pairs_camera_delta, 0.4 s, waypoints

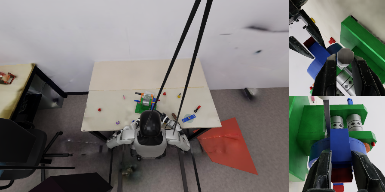R 92 134 1099, -77 -56 32, -1 -49 -87, 22. L 26 183 1084, 64 -28 72, -68 23 70, 16. Camera 1119, -1 -49 -87

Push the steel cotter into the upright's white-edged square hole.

R: grip=-22 | L: position x=+3 y=-11 z=+6 rotation rx=+0.3 ry=-0.4 rz=-0.3 grip=-16
